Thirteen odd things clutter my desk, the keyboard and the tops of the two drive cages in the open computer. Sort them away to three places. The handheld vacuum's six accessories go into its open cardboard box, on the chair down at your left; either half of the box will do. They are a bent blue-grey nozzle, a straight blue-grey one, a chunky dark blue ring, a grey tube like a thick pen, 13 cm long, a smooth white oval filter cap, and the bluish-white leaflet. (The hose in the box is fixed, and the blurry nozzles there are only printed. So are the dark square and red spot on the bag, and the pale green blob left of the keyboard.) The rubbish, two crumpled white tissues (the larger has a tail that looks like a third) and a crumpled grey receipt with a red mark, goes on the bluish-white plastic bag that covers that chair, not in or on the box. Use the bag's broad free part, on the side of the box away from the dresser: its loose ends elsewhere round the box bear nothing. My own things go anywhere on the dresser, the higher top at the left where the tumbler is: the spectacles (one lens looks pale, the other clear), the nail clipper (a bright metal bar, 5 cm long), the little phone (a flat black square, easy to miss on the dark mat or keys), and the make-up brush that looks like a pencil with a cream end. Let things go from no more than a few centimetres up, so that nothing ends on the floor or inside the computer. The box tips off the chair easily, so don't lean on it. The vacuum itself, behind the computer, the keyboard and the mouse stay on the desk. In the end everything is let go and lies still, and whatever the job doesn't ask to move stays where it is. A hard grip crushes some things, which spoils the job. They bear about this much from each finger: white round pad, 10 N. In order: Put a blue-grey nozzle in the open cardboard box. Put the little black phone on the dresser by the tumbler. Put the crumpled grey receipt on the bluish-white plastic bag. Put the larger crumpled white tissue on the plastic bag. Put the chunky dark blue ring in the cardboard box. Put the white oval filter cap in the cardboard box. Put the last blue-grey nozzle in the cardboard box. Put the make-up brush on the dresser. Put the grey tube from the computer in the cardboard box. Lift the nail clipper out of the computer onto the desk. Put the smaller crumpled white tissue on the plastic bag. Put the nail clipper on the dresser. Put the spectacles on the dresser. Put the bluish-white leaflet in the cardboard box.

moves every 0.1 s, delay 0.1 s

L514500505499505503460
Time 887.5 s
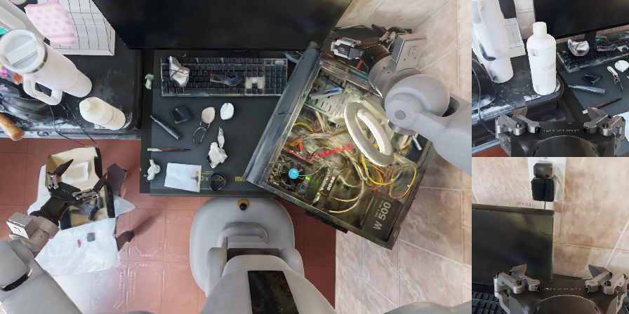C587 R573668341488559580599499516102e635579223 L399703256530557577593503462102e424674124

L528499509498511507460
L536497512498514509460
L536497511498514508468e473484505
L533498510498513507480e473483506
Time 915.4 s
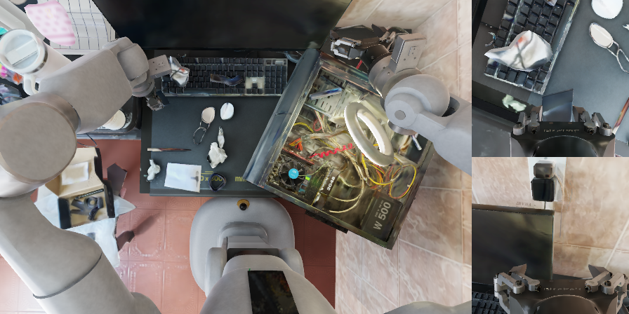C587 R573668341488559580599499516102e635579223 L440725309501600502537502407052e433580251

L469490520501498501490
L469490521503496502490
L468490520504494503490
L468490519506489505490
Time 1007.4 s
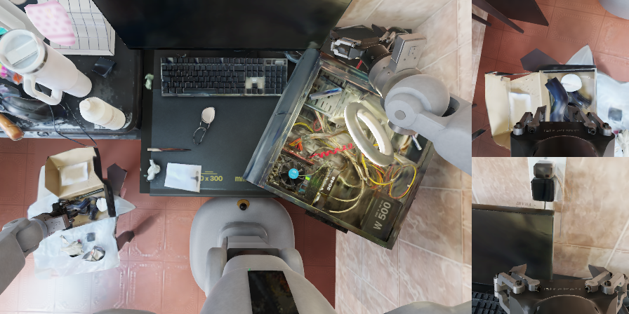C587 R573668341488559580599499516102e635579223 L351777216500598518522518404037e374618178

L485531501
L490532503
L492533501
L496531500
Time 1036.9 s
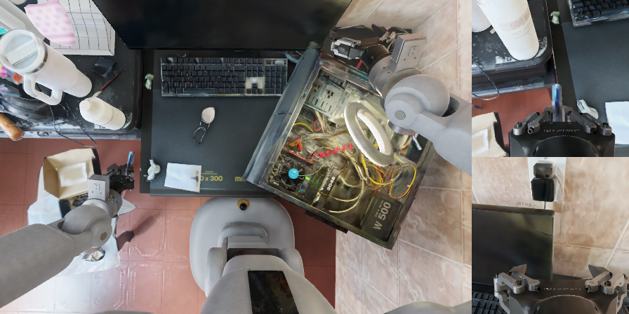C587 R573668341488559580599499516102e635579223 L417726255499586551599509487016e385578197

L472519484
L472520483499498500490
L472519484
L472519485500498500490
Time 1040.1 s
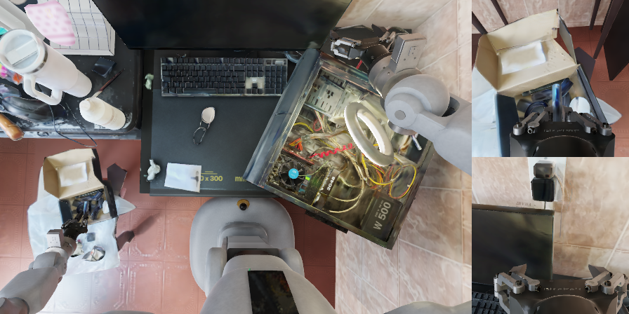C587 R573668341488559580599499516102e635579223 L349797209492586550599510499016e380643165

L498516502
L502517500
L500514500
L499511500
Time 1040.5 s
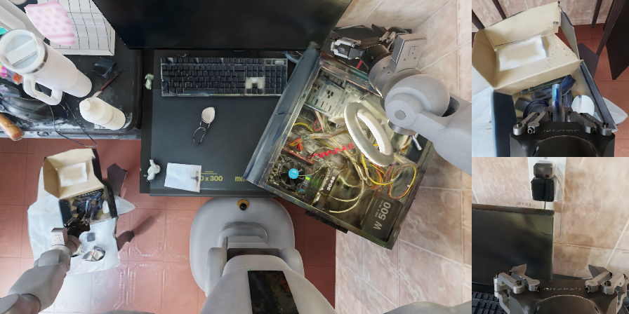C587 R573668341488559580599499516102e635579223 L348802209492586550599510499016e382650164

L500510500
L501508499
L502507499
L502507499
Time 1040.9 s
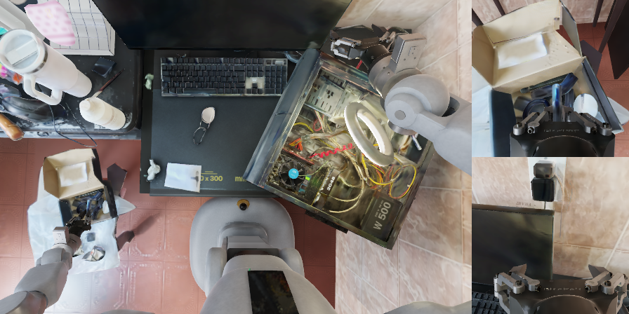C587 R573668341488559580599499516102e635579223 L347806209491586550599511499016e385655163

L503508500
L503507500
L502504499
L502502499
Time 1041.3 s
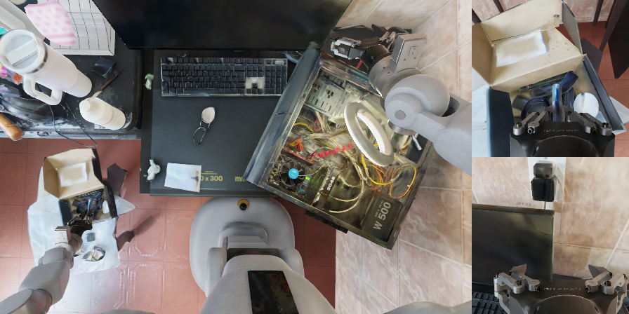C587 R573668341488559580599499516102e635579223 L347808209491586550599511499016e386657164

L503502500
L504502500
L503502500
L502501500
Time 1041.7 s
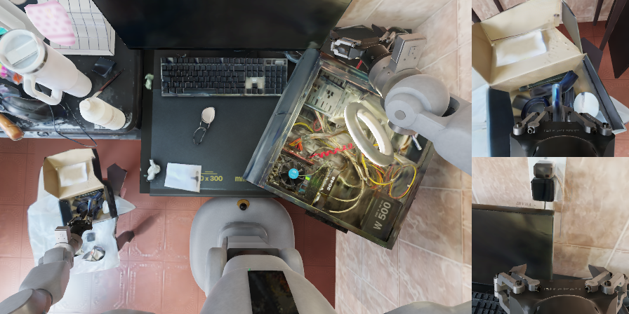C587 R573668341488559580599499516102e635579223 L347808209491586550599511499016e386658164

L501501500
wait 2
L501499500500500500516
L500499500500500500516
L500498500500500500514
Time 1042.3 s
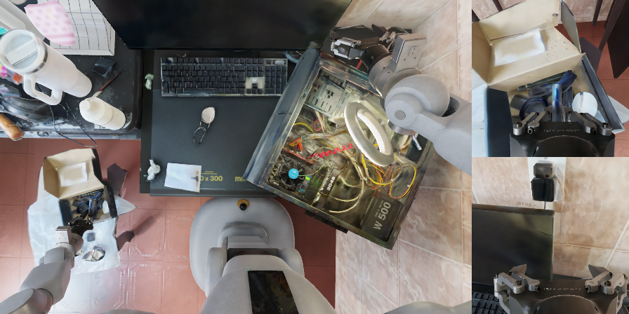C587 R573668341488559580599499516102e635579223 L348808209492586550599510499022e386657163

L498498500500500500505
L500475494
L501452488
L509441491
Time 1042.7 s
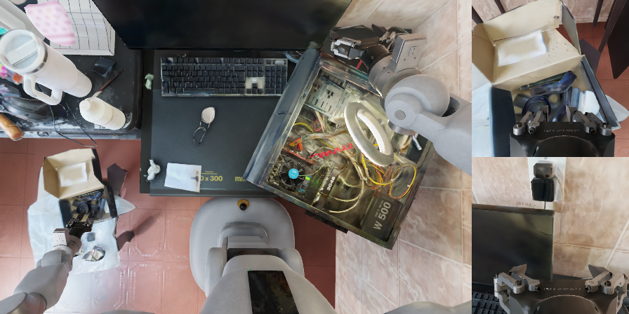C587 R573668341488559580599499516102e635579223 L346802207490586550599511500031e383650164

L524444498
L536450507497501496500
L540454515494501497500
L546460526493500497500
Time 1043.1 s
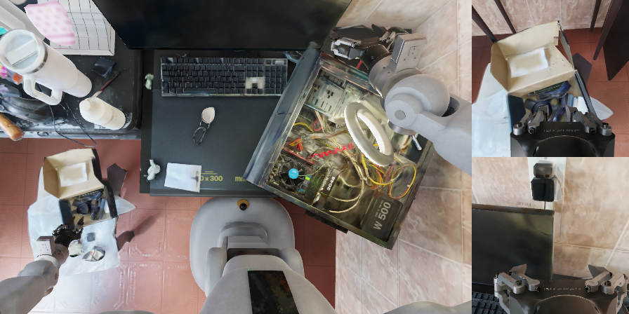C587 R573668341488559580599499516102e635579223 L351779207490588547599511499031e375622174

L550466526492500496500
L550466529493500496500
L546466530493500497500
L547466531494500497500
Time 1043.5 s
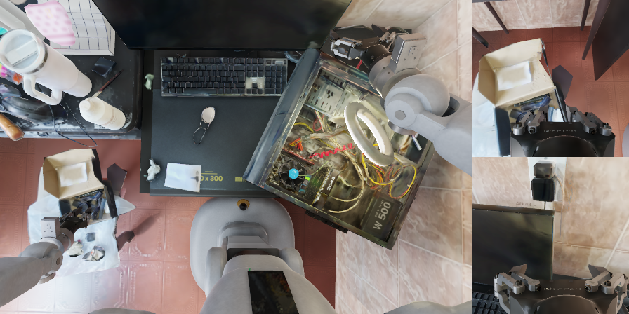C587 R573668341488559580599499516102e635579223 L367764218493592537600508499031e376602192

L546465532495501498500
L547465529495501498500
L547465529494500498500
L547466528494500498500
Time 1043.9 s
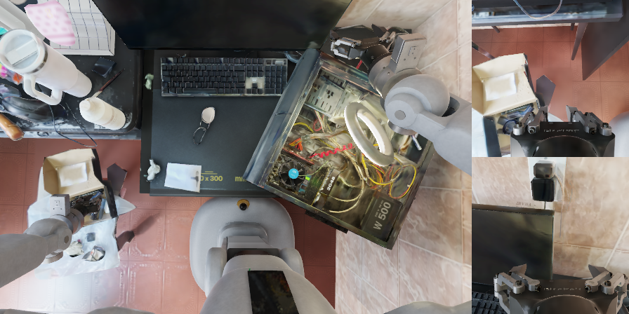C587 R573668341488559580599499516102e635579223 L383750231494595529600506499031e383587203

L548467529495501498500
L546470525494501498500
L544473523494501498500
L538477519495501498500
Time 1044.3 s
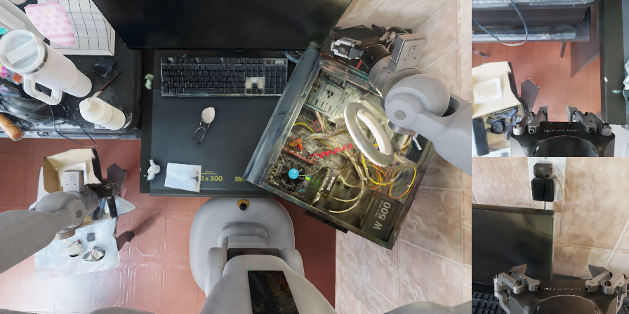C587 R573668341488559580599499516102e635579223 L400738241496598520600504499031e390575208

L534481514495501498500
L532483512495500499500
L533484512495500499500
L534486509495501499500
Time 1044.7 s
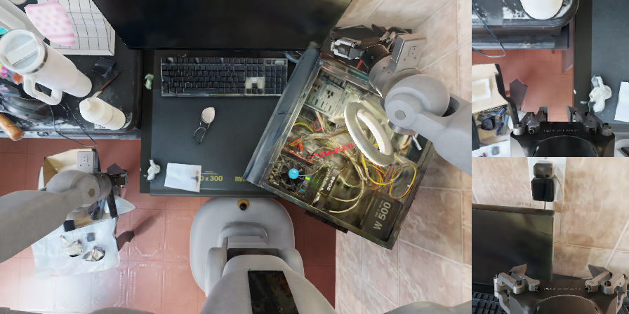C587 R573668341488559580599499516102e635579223 L413730247498599513600502499031e394570211

L532488507495501499500e515493516
L522493503497501500500e511495512
L517494503498501500500
L519494501497500499500
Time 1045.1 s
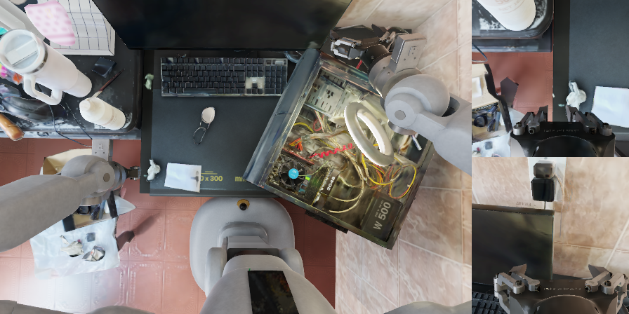C587 R573668341488559580599499516102e635579223 L423726250499600507600501499031e399568216

L519493504
L514495502498501500500
L511501500
L508505501
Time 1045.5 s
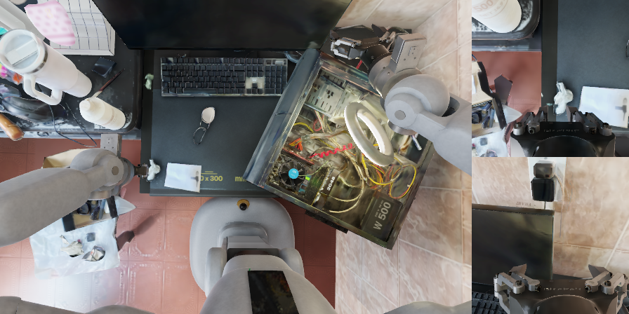C587 R573668341488559580599499516102e635579223 L430724251500600504600500499031e401567219

L505506502
L505504502
L504504502499500500500
L505504501
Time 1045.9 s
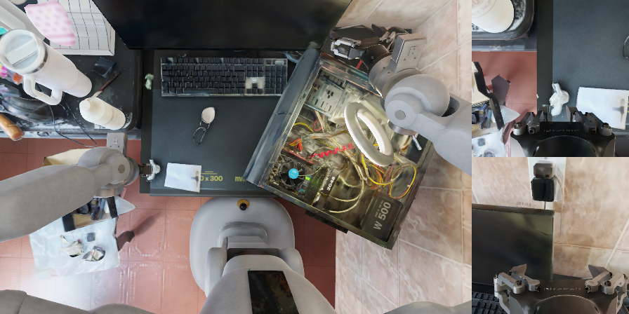C587 R573668341488559580599499516102e635579223 L432726252500600504600500499031e402569221

L504504502
L504503501
L501501501
L500500501
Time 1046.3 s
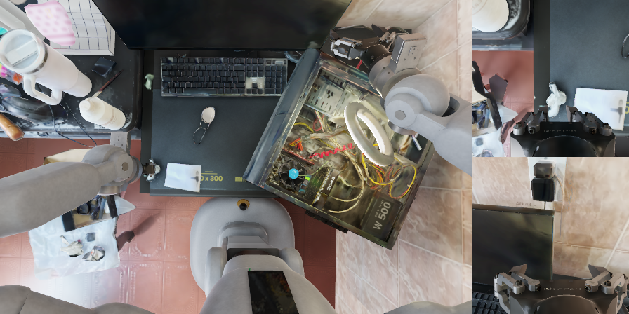C587 R573668341488559580599499516102e635579223 L433727252501600503600499499031e402570223

hold
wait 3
R508493490496499499460
R516487480493497498460
R521484479490496497460
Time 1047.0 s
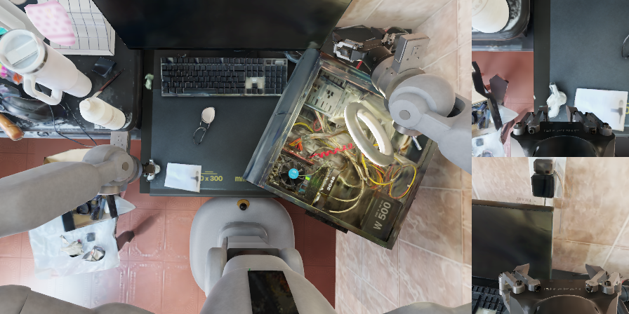C587 R574667338487563577598498518083e636577221 L433727252501600503600500499031e402570223

R521491478486495495460
R524494479487496495461
R526497479489497496473
R526502477490497497488
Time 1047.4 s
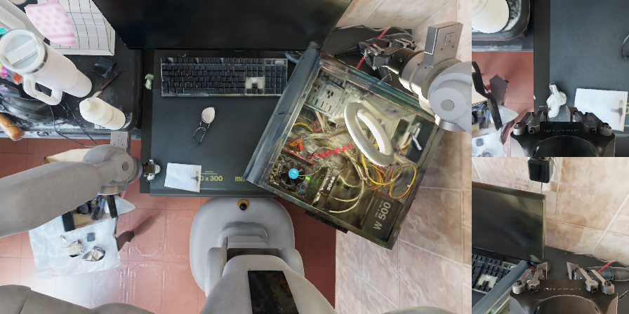C587 R583665328487577563597496525029e638573212 L433727252500600503600500499031e402570223

R525502477491497497500e496481484
R525504476492498498500e492477484
R527504476493498497500
R527506476493498497500
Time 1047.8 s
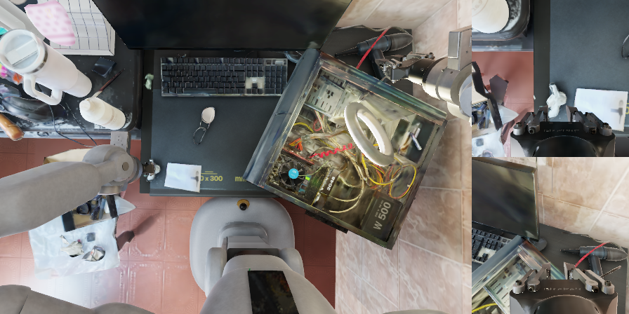C587 R592667318487585551595496531022e638567205 L433727252500600503600500499031e402570223

R525506476493498498500e495486486
R524506476494498498500e491481487
R527506476495498497500
R525508474494498497500
